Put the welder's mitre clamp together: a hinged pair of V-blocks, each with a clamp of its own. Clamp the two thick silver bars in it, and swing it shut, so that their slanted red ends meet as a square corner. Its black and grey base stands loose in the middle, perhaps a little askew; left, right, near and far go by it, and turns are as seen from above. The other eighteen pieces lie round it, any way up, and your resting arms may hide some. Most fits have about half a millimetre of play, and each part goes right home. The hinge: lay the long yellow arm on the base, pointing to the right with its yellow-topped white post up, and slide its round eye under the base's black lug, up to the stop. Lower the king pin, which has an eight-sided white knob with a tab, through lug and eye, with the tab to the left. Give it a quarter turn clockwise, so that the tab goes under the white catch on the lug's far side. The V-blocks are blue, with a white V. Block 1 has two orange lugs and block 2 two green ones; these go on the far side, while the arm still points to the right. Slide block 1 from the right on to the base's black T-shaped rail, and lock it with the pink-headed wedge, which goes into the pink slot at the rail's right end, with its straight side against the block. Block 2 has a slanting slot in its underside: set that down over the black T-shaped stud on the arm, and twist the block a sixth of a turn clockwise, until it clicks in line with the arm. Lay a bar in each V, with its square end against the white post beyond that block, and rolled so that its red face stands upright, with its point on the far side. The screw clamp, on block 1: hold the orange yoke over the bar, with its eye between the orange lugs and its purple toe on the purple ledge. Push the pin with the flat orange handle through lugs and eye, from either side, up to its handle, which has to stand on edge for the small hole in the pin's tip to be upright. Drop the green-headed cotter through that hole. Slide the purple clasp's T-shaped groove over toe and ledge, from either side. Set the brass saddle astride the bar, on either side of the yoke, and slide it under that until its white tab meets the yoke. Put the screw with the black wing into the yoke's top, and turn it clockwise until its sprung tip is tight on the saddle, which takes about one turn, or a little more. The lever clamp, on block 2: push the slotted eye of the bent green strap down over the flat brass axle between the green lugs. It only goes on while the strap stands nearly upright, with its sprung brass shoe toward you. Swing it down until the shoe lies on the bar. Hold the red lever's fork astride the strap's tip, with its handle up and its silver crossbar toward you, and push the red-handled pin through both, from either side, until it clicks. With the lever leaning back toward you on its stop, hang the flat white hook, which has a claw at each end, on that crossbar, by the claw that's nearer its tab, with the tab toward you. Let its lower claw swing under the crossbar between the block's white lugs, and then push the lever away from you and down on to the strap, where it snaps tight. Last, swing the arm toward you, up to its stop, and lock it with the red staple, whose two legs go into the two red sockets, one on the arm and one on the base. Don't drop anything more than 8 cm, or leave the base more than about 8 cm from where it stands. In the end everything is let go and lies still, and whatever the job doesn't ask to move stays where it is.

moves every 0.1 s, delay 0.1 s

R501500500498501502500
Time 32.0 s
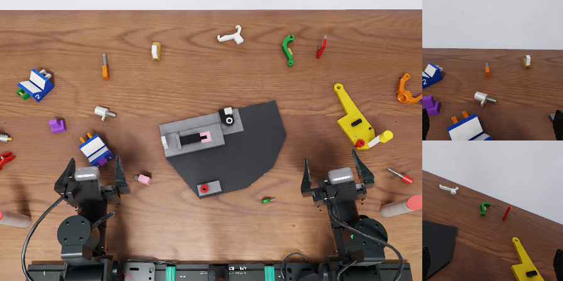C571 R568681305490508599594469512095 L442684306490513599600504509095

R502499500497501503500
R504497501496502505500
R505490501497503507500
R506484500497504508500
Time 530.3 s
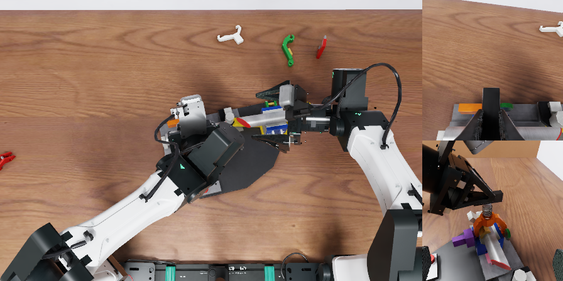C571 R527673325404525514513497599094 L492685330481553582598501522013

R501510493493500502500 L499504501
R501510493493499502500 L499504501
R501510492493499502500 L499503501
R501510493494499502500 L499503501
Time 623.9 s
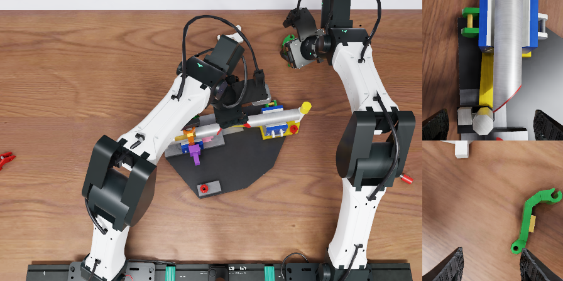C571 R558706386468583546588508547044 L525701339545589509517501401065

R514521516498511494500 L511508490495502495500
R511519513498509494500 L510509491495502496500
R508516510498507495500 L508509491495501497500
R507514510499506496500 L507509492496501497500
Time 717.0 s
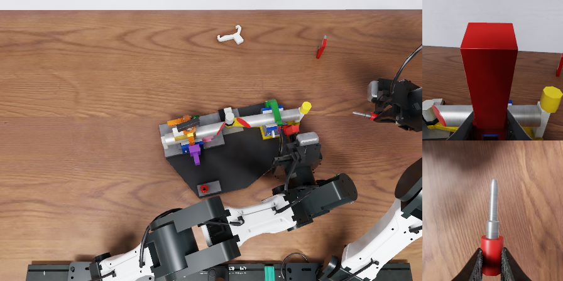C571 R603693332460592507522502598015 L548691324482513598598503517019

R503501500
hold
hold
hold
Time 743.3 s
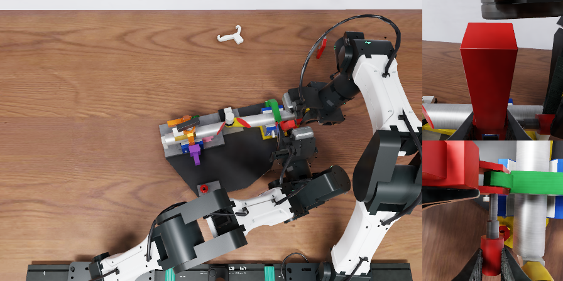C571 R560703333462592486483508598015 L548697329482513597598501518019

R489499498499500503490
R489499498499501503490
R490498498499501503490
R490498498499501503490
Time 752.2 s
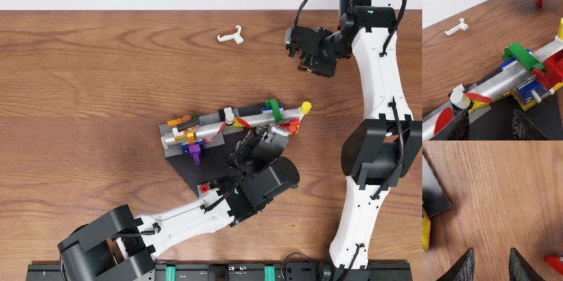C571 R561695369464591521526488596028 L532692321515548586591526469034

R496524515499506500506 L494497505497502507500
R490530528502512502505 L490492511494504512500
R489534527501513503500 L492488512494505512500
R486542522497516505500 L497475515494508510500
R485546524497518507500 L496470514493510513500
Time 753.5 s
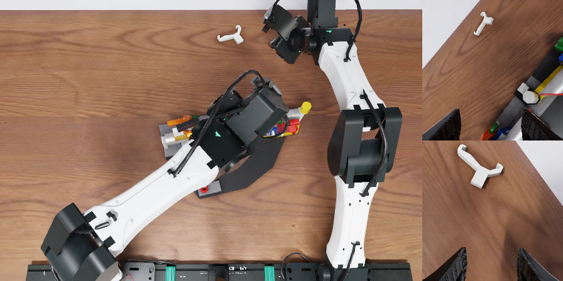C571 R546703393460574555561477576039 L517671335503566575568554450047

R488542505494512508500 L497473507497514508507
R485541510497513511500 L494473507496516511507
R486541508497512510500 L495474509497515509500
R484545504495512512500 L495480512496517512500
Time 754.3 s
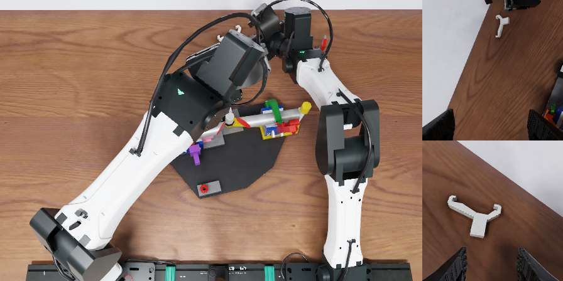C571 R533709402454555570579490560039 L507652344504571570535565432059

R494539501494509509500 L500529517488522519500
R496537500494508507500 L501537516486522519500
R497536499494507506500 L501542516485521518500
R499536498494505503500 L502545514485519516500
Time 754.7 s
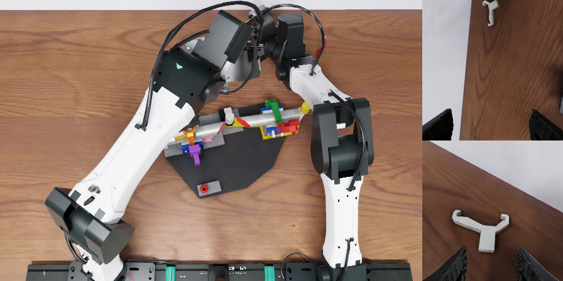C571 R530711403453550573583498556039 L503659350500579562509562422059

R502535497494504501500 L502544510486517513500
R503534497495503499500 L503539507487515510500
R504532498495503499500 L505527503490511506500
R504532498495503498500 L505524503491508504500
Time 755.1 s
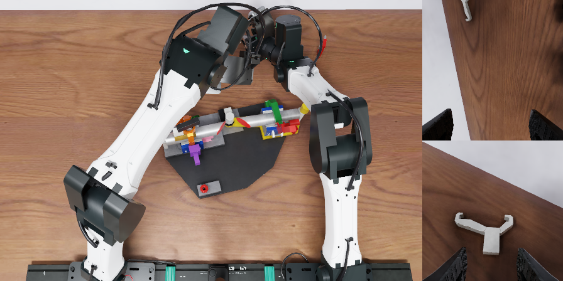C571 R529711403452550573584500555039 L501669353496584554491553416059

R504532498495503498500 L505523502492507503500
R504532498496503498500 L504525502492506503500
R504531498496502498500 L504526501491506502500
R504532497496502498500 L505524500492505502500
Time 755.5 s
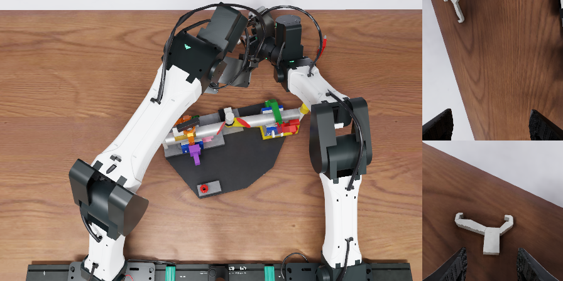C571 R529711403452549573584501555039 L500672354495586551485550415059

R504532497495502498500 L505524500492504502500
R504532497495503498500 L505523500492504501500
R504532498496503498500 L504523500492504501500
R504532497495503498500 L504522500492503501500
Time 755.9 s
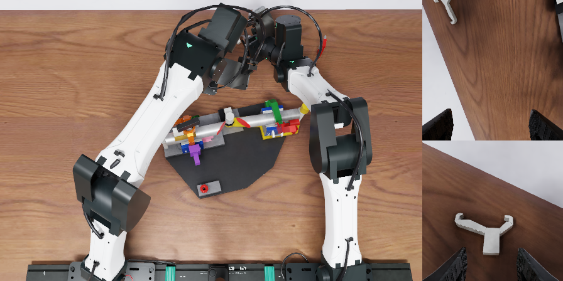C571 R529711403452549573584501555039 L500675354494587549481547414059

R504532497495502498500 L505519499493503500500
R504532497495502498500 L507517499494502500500
R504532497495502498500 L506515499495502499500
R504532497496502498500 L506515499495502499500
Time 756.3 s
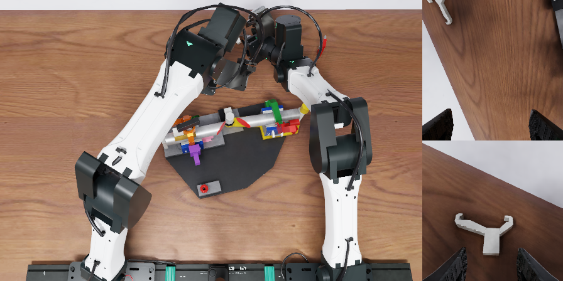C571 R529711403452549573584501555039 L500676354494588547479545413059

R504532497495502498500 L506515498495501499500
R504532497495502497500 L506515498495501499500
R504532498495502498500 L506515498495501499500
R504531498496502498500 L506515498495501499500
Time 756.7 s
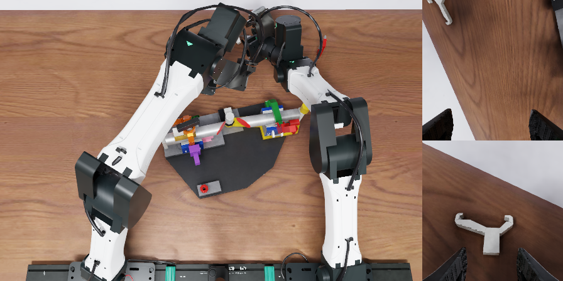C571 R529712403452550573584501555039 L500676354494588547479545413059

R504531498496502498500 L506515498495501499500
R504531498496502498500 L506515498495501499500
R504531498496502498500 L505514499495501499500
R504531498496502498500 L504510499496501499500
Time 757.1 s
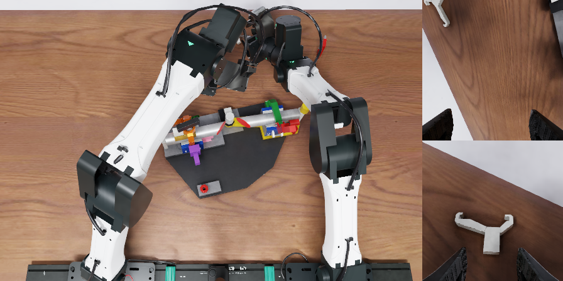C571 R529712403452550573584501555039 L500679354494589545479543412059

R504531498496502498500 L503504499
R504531498496502498500 L502499500
R504527497496502498500 L501498500
R503517498497502498500 L501498500
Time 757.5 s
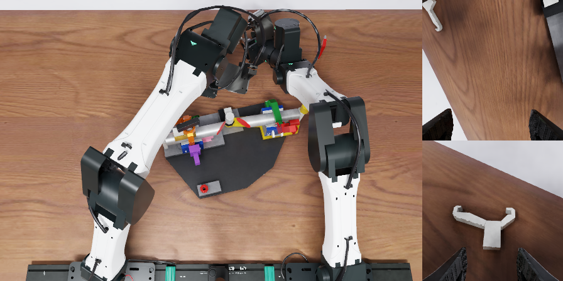C571 R530718402453552571584502554039 L501680354495590543478541411059

R502504500 L501498500
R501498502 L501498500
R500498501 L501498500
R500497501 L501498500
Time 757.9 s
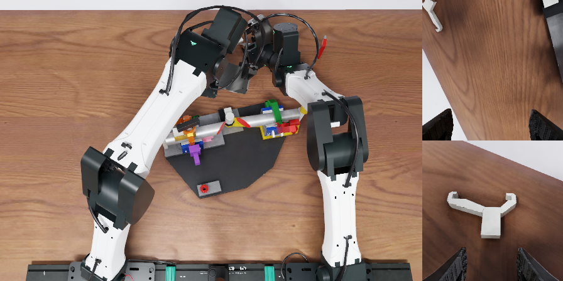C571 R530720402454554571585502553039 L501680354495590543478541411059

R500497501
R500497501
R499498501
R499497501
R500498501
R496501505
R493504509
R490506513
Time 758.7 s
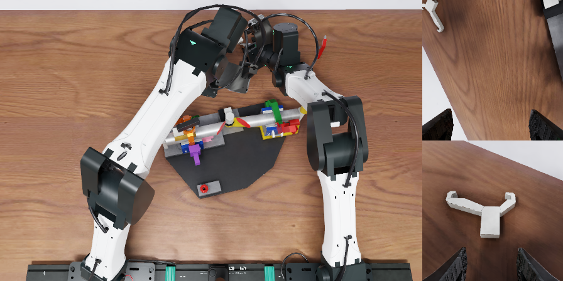C571 R530722402455554571585502553039 L501679354495590543478541412059

R489503515
R491495514
R493491513503501501500
R495493513
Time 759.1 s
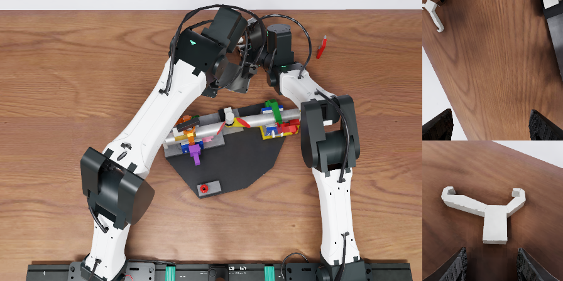C571 R528725404455555570585502553039 L501680354495590543478541412059

R496493511
R495494511
R495496511
R495496510
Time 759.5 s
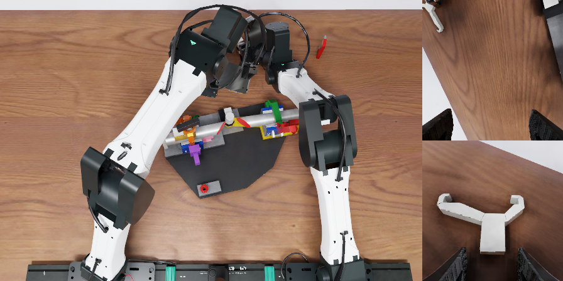C571 R527725407455554571585502553039 L501680354495590543478541412059

R495497509
R495499509
R496499507
R497499505
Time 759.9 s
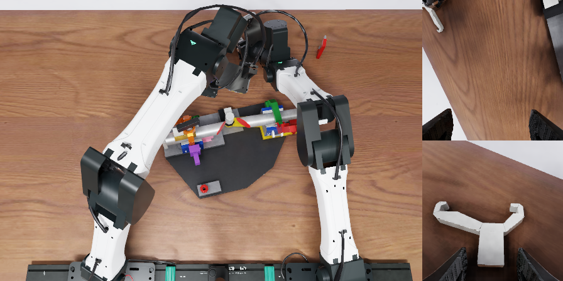C571 R526725408455554571585501553039 L501680354495590543478541412059

R497499504
R497499504
R497499504
R498499503
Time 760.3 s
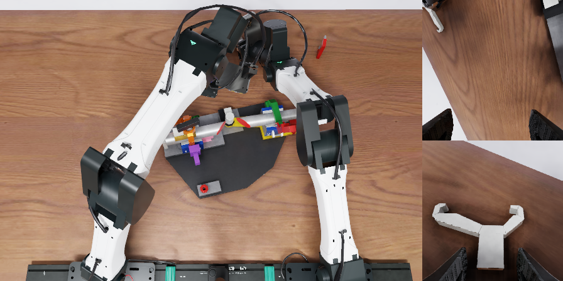C571 R526725408455554571585501553039 L501680354495590543478541412059

R498499503
R498499503
R498499503
R498499503
R498499503
R498499503
R498499502
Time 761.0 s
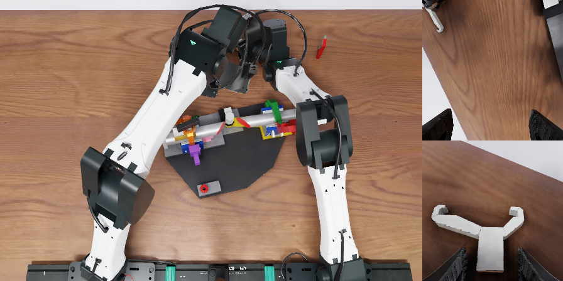C571 R525725409455554571585501553039 L501680354495590543478541412059

hold
hold
hold
R500499500500500500460
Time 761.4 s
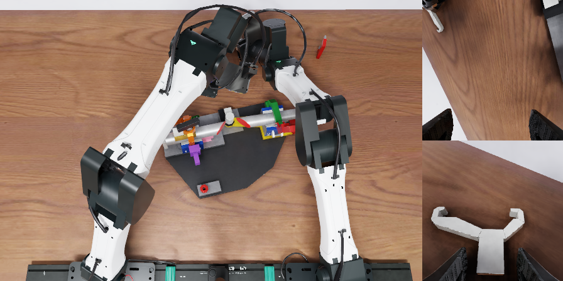C571 R525725409455553571585501553039 L501680354495590543478541412059

R500499500500500500460
R500499500501499500482
R500499500501499500482
R500499500501499500482
R501492498
R502484496
R504470492
R506456488501500499490
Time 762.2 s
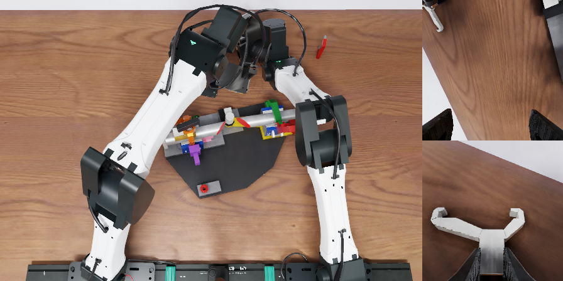C571 R525725409455554571585502552018 L501680354495590543478541411059

R510446481500502496490
R514436479501505493490
R515430482503506491490
R521433481504506489490
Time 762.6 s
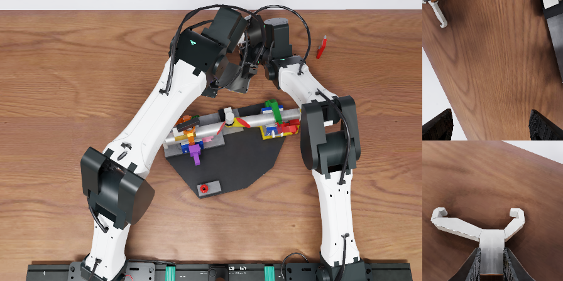C571 R529719401461564567587502549018 L501680354495590543479541411059

R528443477502506487490
R534457473500506486490
R537463472499505485490
R538464470500504485490
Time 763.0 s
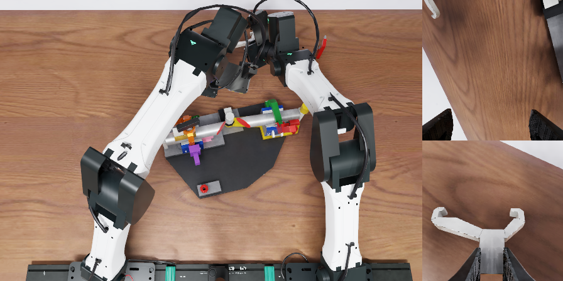C571 R535711392473573563589494544018 L501680354495590543479541411059

R539461470500504485490
R533461480503503489490
R533460480504503488490
R533462474502502487490
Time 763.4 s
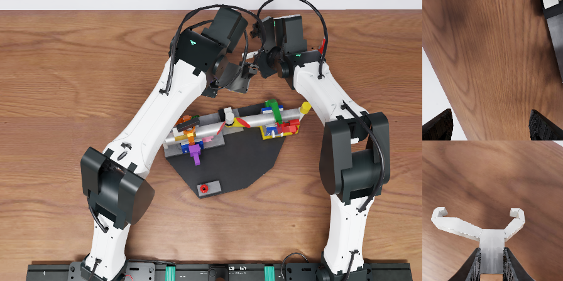C571 R543707384485578560589485542018 L501680354495590543479541411059

R536463466500502485490
R530462477504502488490
R528459477505501487490
R528460471504501486490
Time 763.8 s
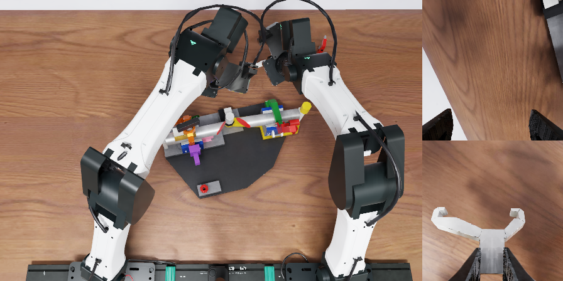C571 R549702375495582557588476542018 L501680354495590543479541411059

R530459464503501484490
R524462474505500487490
R520460474507500487490
R519461469506499485490
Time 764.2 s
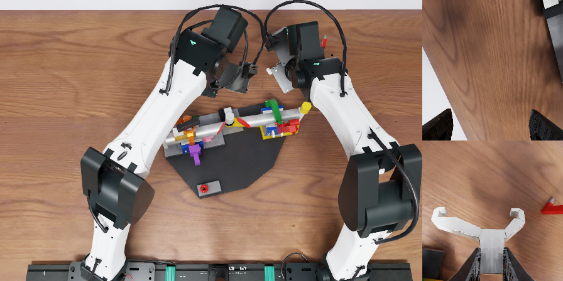C571 R556695367507582557584465541018 L501680354495590543479541411059

R519459462506499483490
R514462471506499486490
R514461470508499486490
R514464466509499484490
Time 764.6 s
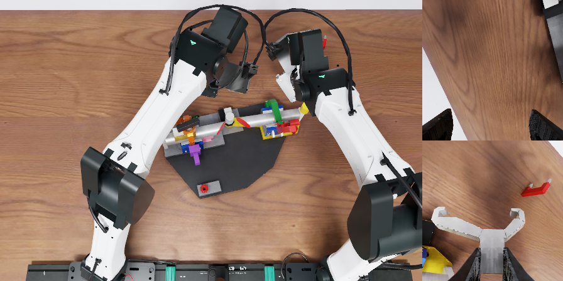C571 R559686358517579559578453541018 L501680354495590543479541411059

R514463461509499482490
R513460460512499481490
R514461459513500481490
R514467462512501482490
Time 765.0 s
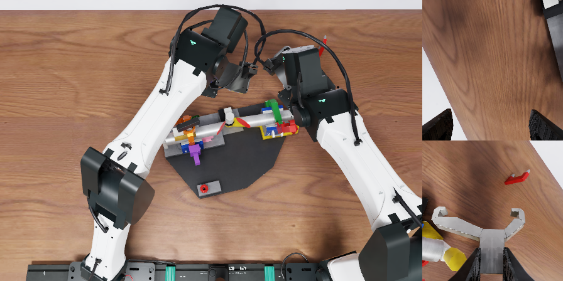C571 R560678346527571565568438539018 L501680354495590543479541411059

R514474460512502482490
R515481457513503481490
R515485459512503483490
R518492460511503483490
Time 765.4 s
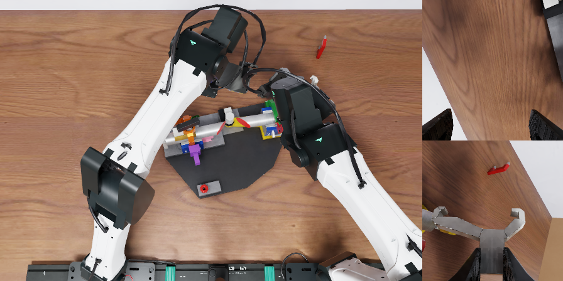C571 R560674334537558573556424533018 L501680354495590543479541411059

R519500460511504482490
R519507457510504481490
R519513459508504481490 L504499498
R520516461508504482490 L509499496500502500500
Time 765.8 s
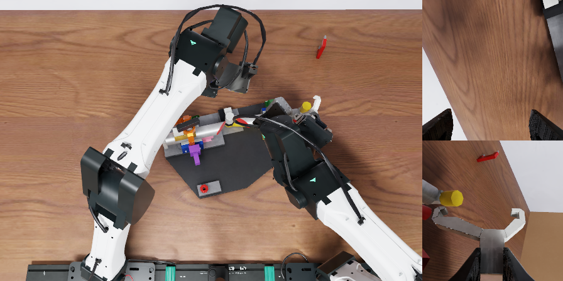C571 R561678323544545577542413526018 L501680354495590543479541411059

R519518463507503482490 L513500494500503500500
R518512471506503486490 L512500494500503500500
R516514473505502486490 L520500490500505500500
R513517473505500485490 L526501486500507500500
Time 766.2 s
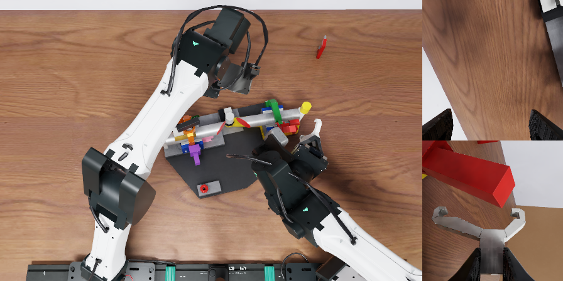C571 R563686314549535580529407523018 L503679353496590543477541412059

R512525470503498482490 L530501484500508500500
R506523475502496483490 L535500479500509500500
R499520480502495484490 L537500476500510500500
R494519483501493484490 L540500474500511500500
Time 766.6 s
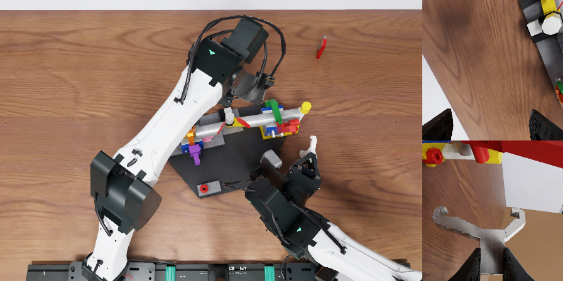C571 R561694307547527584513404524018 L513680347500590543469541414059

R499513487501496488490 L529500480500508500500
R495509493501496491490 L528499479500508500500
R487506500502495494490 L529499477501509500500
R481508502501493494490 L535499472501510500500
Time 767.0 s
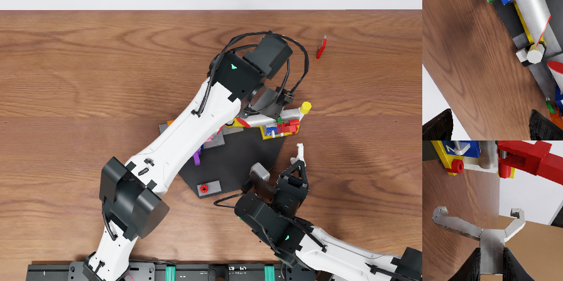C571 R555699306541523588505403523018 L523680341504590543462541417059

R489507500499495493490 L529499475501509500500
R497503502499498493490 L524499478501508500500
R501499506500500496490 L519499481501506500500
R503498508501500497490 L518499481501506500500
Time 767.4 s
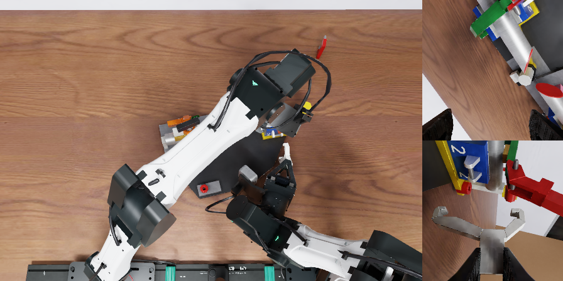C571 R550702307537522590500403524018 L531680334508590542454541421059

R504499507500500497490 L517499482501506500500
R507501505498500495490 L514498484501505500500
R508502502498500495490 L510498488501504500500
R508501501499500497490 L508498490501503500500
